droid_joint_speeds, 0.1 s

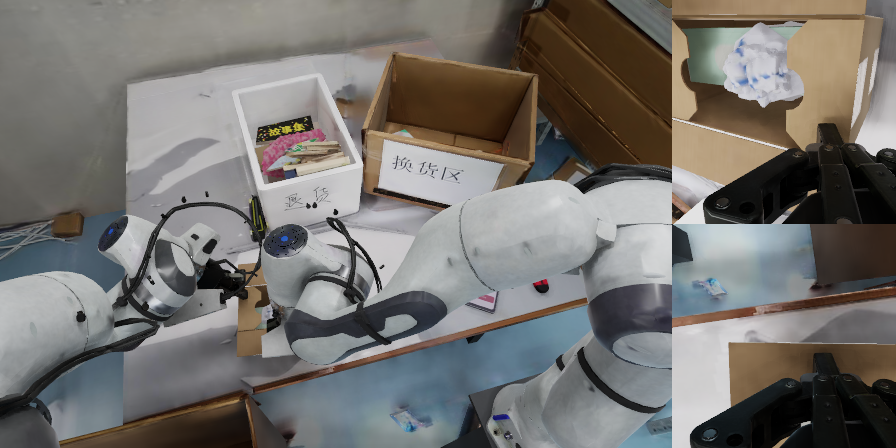R joints 30 7 28 -132 5 136 62, 256 58 152, -12 2 -99, 16 99 0, 0. L joints -32 -5 11 -150 -45 144 24, 395 162 150, -4 -45 -89, 14 88 -45, 0. Camera -38 62 1032, 53 -15 -84, -27 -96 0

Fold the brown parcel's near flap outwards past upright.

[0.12, 0.12, 0.01, 0.55, -0.56, -0.95, 0.50, 1.00, 0.00, 0.00, 0.00, 0.00, 0.00, 0.00, 0.00, 0.99]
